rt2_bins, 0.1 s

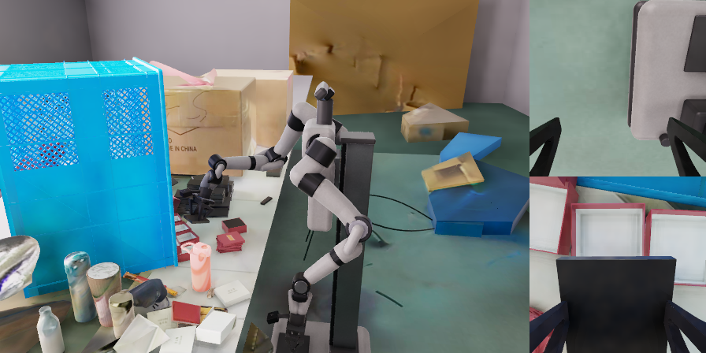R 551 -6 101, 29 32 -90, 70 -72 -3, 73. L 95 305 -226, 8 0 -100, 0 -100 0, 89. Base. Camera 1 1588 891, 15 -93 -34, -99 -16 0

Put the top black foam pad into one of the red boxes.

0 129 130 129 128 127 128 62 128 128 128 128 128 128 3 128 128 128
